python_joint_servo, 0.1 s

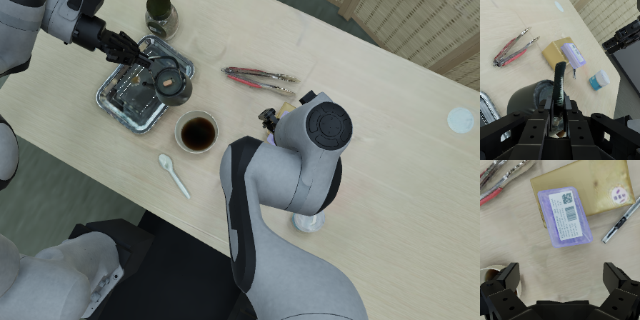R joints 23 2 -3 -136 11 144 -12, 485 -50 191, 6 14 -99, -36 -92 -16, 85. L joints 13 24 19 -116 -60 89 52, 508 317 197, 9 -90 -42, -61 -38 69, 10. Camera 312 -34 1001, 11 5 -99, 45 -89 0
right.servo_j([0.406, 0.028, -0.046, -2.379, 0.191, 2.510, -0.201])
right.gripper.move(0.085)
left.servo_j([0.232, 0.420, 0.330, -2.030, -1.053, 1.550, 0.910])
left.gripper.move(0.010)

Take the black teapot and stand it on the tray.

right.servo_j([0.395, 0.131, -0.059, -2.281, 0.115, 2.458, -0.249])
left.servo_j([0.290, 0.555, 0.332, -1.860, -1.034, 1.459, 0.873])
left.gripper.move(0.000)
